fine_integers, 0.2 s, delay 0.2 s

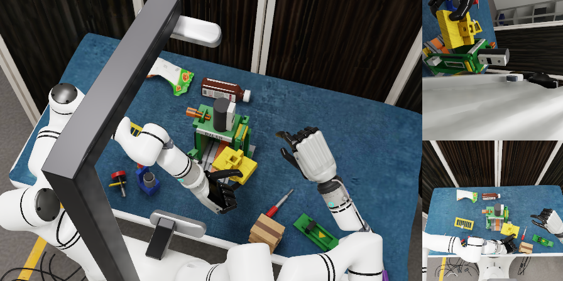R 384 -198 340, 24 88 -40, 21 36 91, 43, tips -14 71 142, -26 130 141, -27 81 80, -45 84 77, -63 89 72. L 318 -121 225, 73 -68 -5, -16 -10 -98, 18, tips 11 83 138, 24 119 136, 30 85 81, 49 88 78, 67 93 74. Camera -295 -242 1502, 47 16 -87, 31 -95 0
38413,-19840,34037,4740,25156,16617,4347,-1449,7080,14152,-2635,13019,14076,-2725,8062,8033,-4521,8413,7691,-6319,8859,7180,31785,-12115,22480,-9699,17628,-18131,1761,1091,8280,13756,2434,11868,13646,3044,8528,8106,4880,8837,7847,6653,9321,7398

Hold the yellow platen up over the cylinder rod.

37951,-20922,34014,7396,24362,16263,5089,-1446,7134,14136,-2634,12977,14068,-2722,8063,8027,-4520,8413,7688,-6316,8859,7174,32383,-9312,17166,-9593,17258,-16214,0,1023,8251,13781,2429,11808,13618,3044,8528,8106,4878,8837,7840,6653,9321,7398
